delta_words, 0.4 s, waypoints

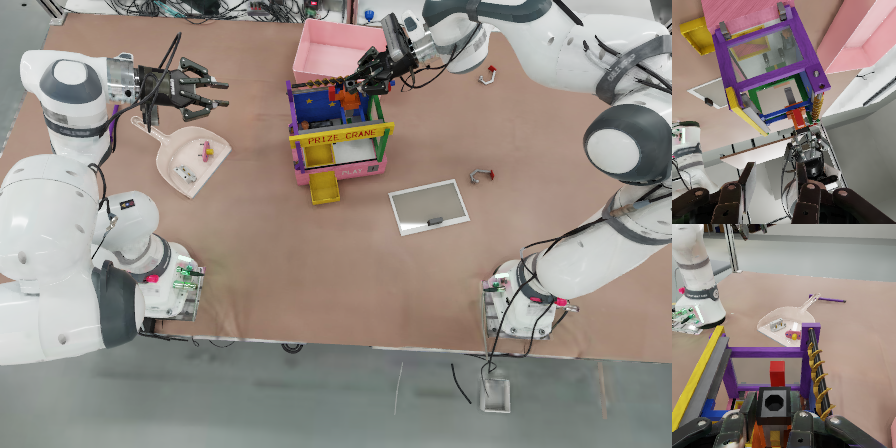R 47 777 654, -84 52 -14, -17 -2 98, 28. L -258 689 552, 88 43 21, -8 -30 95, 33. Camera 1090, 1 95 32, 100 -1 0

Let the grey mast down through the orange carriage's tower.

R left 8 up 1 away 18 tipaway 0 close 28 L right 0 cw 1 open 1
